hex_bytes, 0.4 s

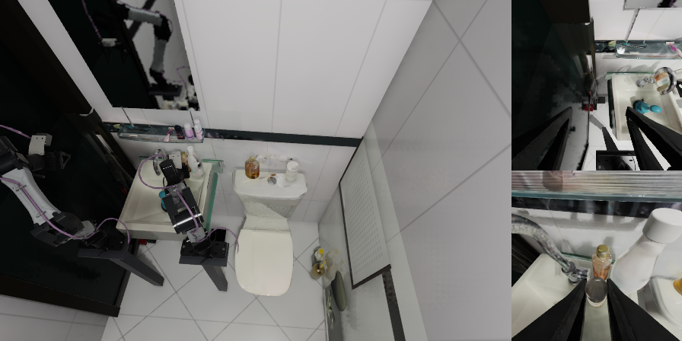R -369 1032 725, -13 46 88, 99 0 15, 25. L -768 808 607, 5 67 74, 100 0 -6, 72. Camera 1302, 0 83 56, 100 0 0

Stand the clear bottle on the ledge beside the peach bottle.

75C7DA920800800800FFF800800800800800800347
